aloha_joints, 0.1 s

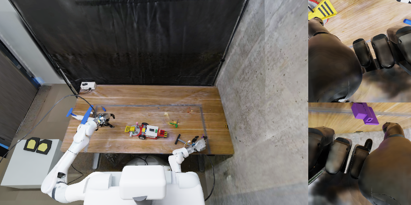R joints -81 2 -1 -120 -38 -55 -50, 401 -454 78, 66 -35 -67, 18 93 -31, 32, tips -29 -140 239, -27 -181 240, -7 -144 142, 13 -146 138, 32 -150 128. L joints 73 66 -8 -124 12 14 -36, 491 275 171, -5 -34 -94, 98 14 -10, 74, tips -42 128 234, -43 215 235, -12 152 144, 5 158 133, 24 162 123. Camera -106 -29 1373, 55 -2 -83, -2 -100 2
[1.268, 1.157, -0.145, -2.158, 0.210, 0.251, -0.637, 0.78, -0.042, 0.128, 0.234, -0.043, 0.215, 0.235, -0.012, 0.152, 0.144, 0.005, 0.158, 0.133, 0.024, 0.162, 0.123, -1.407, 0.040, -0.020, -2.091, -0.664, -0.968, -0.876, 0.34, -0.029, -0.140, 0.239, -0.027, -0.181, 0.240, -0.007, -0.144, 0.142, 0.013, -0.146, 0.138, 0.032, -0.150, 0.128]

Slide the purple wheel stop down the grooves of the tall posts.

[1.268, 1.157, -0.145, -2.158, 0.210, 0.251, -0.637, 0.80, -0.042, 0.128, 0.234, -0.043, 0.215, 0.235, -0.012, 0.152, 0.144, 0.005, 0.158, 0.133, 0.024, 0.162, 0.123, -1.404, 0.062, -0.017, -2.064, -0.671, -0.956, -0.894, 0.37, -0.029, -0.141, 0.239, -0.027, -0.181, 0.240, -0.007, -0.144, 0.142, 0.013, -0.146, 0.138, 0.032, -0.150, 0.128]
